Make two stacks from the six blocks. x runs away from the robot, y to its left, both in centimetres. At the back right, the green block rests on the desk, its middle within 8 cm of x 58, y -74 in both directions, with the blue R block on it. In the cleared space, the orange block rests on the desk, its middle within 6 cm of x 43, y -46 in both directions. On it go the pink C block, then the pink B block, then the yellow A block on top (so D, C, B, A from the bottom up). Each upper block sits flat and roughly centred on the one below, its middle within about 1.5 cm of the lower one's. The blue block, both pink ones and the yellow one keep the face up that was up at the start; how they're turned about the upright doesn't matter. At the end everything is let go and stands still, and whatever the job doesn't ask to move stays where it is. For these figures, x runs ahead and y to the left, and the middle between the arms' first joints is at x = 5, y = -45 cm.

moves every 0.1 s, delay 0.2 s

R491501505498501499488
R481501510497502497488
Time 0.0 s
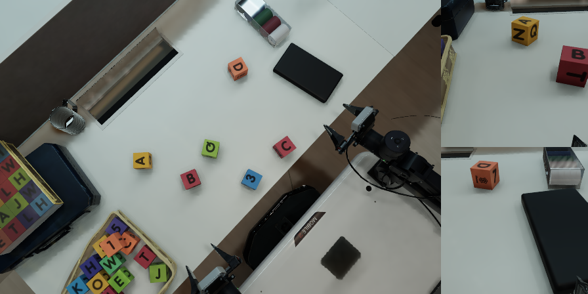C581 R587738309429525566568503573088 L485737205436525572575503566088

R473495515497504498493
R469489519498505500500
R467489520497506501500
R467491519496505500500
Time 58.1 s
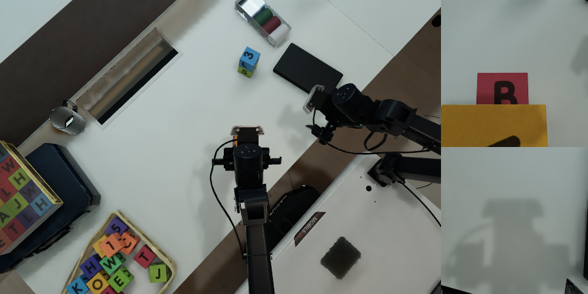C581 R569731306456587524547500588075 L517714282499579562600500501043

L499497499
L499498499
L499498500
hold
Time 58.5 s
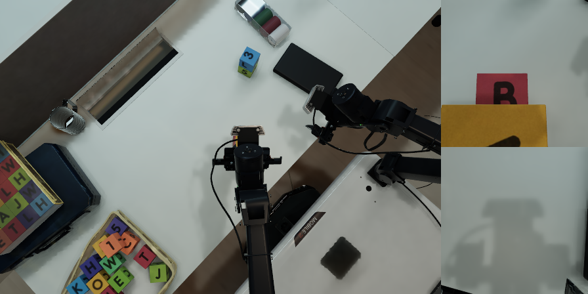C581 R569731306456587524547500588075 L517714281499578562600501501043

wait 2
L500501508
L500502516
L500509521
L499515522498499500490
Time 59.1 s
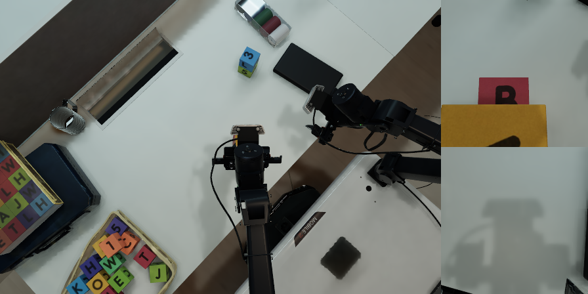C581 R569731306456587524547500588075 L517713284498577564600501501043

L499516515
L499516508
L500512503
L500511502
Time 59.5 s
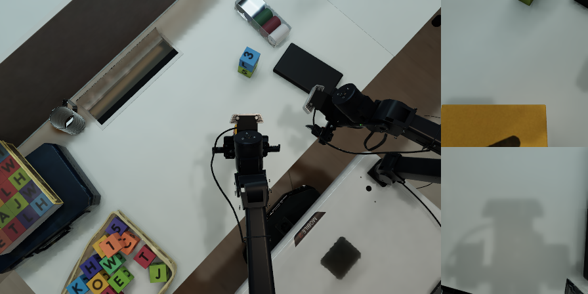C581 R569731306456587524547500588075 L516718290498578562600501502043

L500508501500500500534
L500505501500500500534
L500502501500500500529
L500501501500500500509
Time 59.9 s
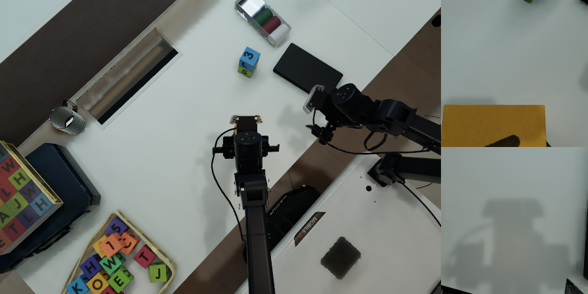C581 R569731306456587524547500588075 L516721290498578562600501502067

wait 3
L500494494
L500486487
L500474476
L501466470
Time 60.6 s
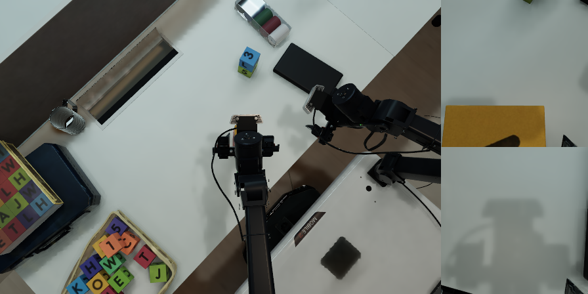C581 R569731306456587524547500588075 L516719289498578563600501502076

L501469470
L500473473
L500481480
L500486484
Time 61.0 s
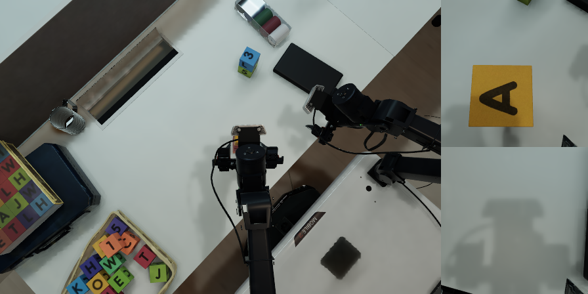C581 R569731306456587524547500588075 L517707279498577563600501502076

L500494491
L500498495
L500499498
L500499498
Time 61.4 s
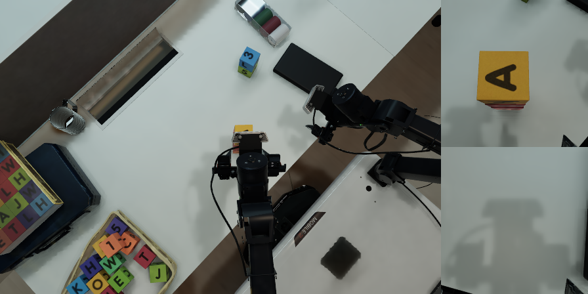C581 R569731306456587524547500588075 L517703276498578563600501502076

L500500498
L500500498
hold
hold
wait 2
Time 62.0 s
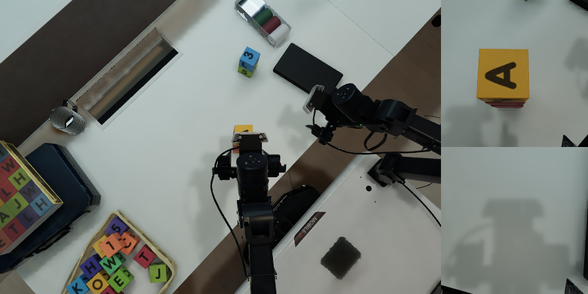C581 R569731306456587524547500588075 L517703275498578563600501502076

hold
hold
hold
hold
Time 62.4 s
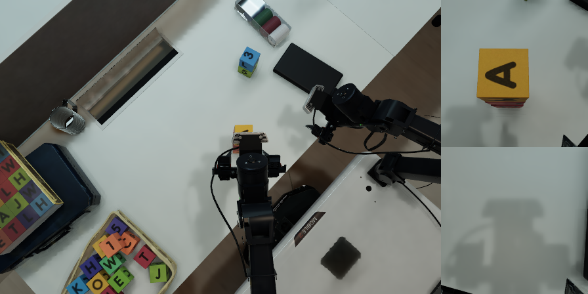C581 R569731306456587524547500588075 L517703275498578563600501502076

hold
hold
hold
hold
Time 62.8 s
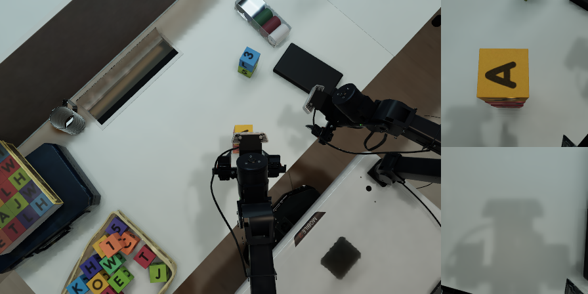C581 R569731306456587524547500588075 L517703275498578563600501502076

done
